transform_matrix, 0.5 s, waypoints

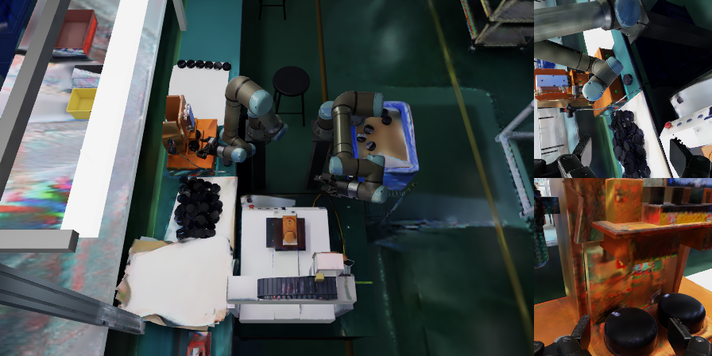R 205 -551 155, -42 -84 -35, -89 45 0, 73. L 570 88 415, -42 -73 -54, 27 47 -84, 75. Camera 1319 -154 1963, -45 0 -89, 0 100 0
right matrix: -0.159 -0.892 -0.423 0.205 -0.308 0.452 -0.838 -0.551 0.938 -0.003 -0.346 0.155; gripper: 0.073
left matrix: -0.866 0.271 -0.421 0.570 0.501 0.470 -0.727 0.088 0.001 -0.840 -0.543 0.415; gripper: 0.075

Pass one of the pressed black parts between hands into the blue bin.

right matrix: -0.161 -0.891 -0.425 0.187 -0.315 0.454 -0.834 -0.578 0.936 0.000 -0.353 0.129
left matrix: -0.868 0.270 -0.416 0.570 0.496 0.469 -0.731 0.088 -0.002 -0.841 -0.541 0.415; gripper: 0.074
